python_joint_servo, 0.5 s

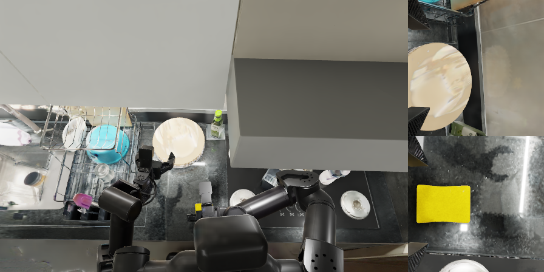R joints -67 -23 109 -129 -131 -18 -87, 226 33 85, 17 2 -99, 8 -100 -1, 103. L joints 0 19 9 -143 46 80 22, 476 226 210, 80 -12 -59, -15 -99 0, 103. Camera 36 54 1279, 43 -1 -90, -1 -100 1
right.servo_j([-1.171, -0.397, 1.900, -2.246, -2.287, -0.316, -1.517])
right.gripper.move(0.103)
left.servo_j([0.001, 0.329, 0.161, -2.491, 0.805, 1.404, 0.388])
left.gripper.move(0.103)

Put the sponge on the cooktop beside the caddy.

right.servo_j([-1.218, -0.364, 1.940, -2.235, -2.324, -0.366, -1.494])
